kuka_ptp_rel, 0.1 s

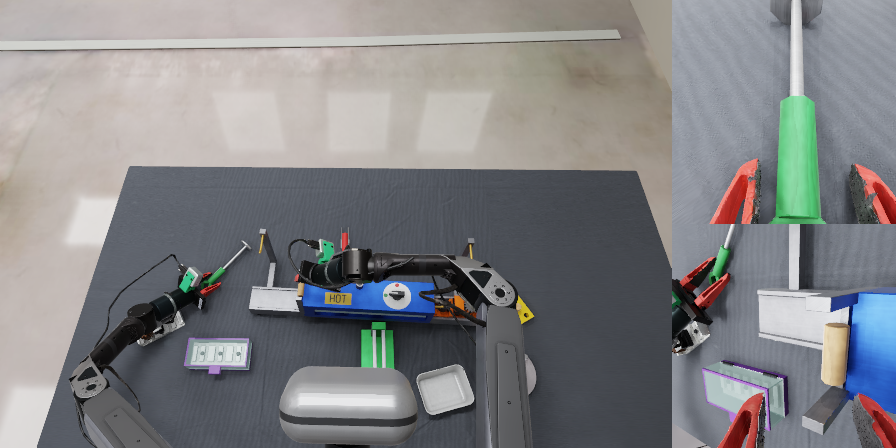R joints 39 169 -80 -17 -58 99, 467 96 219, 21 53 -82, -4 -83 -55, 40. L joints -5 127 -117 -91 26 113, 553 397 16, 64 -59 -49, -67 -74 1, 37. Camera 62 -3 1261, 48 2 -88, -1 -100 -2

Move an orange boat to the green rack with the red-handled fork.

R: GRIP(39.7)
L: PTP_REL {A1 -0.28, A2 -0.95, A3 1.33, A4 0.52, A5 -0.29, A6 -0.62}
L: GRIP(38.3)
